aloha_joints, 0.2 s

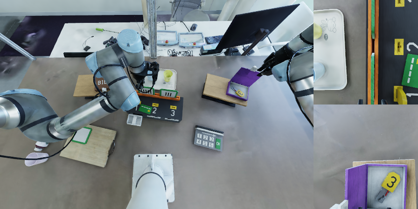R joints 83 -75 97 -105 134 122, 587 -659 280, 1 0 -100, -93 38 0, 39. L joints -42 -147 -93 -72 -114 39, 532 52 254, 9 0 -100, -98 15 -8, 29. Camera 192 -36 802, 35 0 -94, -1 -100 -1
[-0.728, -2.557, -1.617, -1.249, -1.982, 0.676, 0.34, 1.456, -1.307, 1.691, -1.827, 2.342, 2.133, 0.44]

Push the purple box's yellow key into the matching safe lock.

[-0.634, -2.287, -1.926, -1.324, -1.598, 0.489, 0.43, 1.427, -1.497, 1.843, -1.616, 2.376, 1.872, 0.56]
